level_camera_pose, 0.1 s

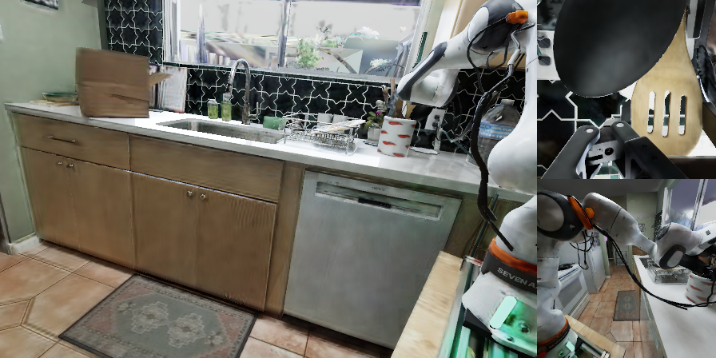R 671 -9 1293, 19 38 91, -98 1 20, 62. Camera 266, 3 33 94, 100 -10 0
R668498573519538591402501520062

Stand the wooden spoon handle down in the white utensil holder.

R670498574520537590402502521023
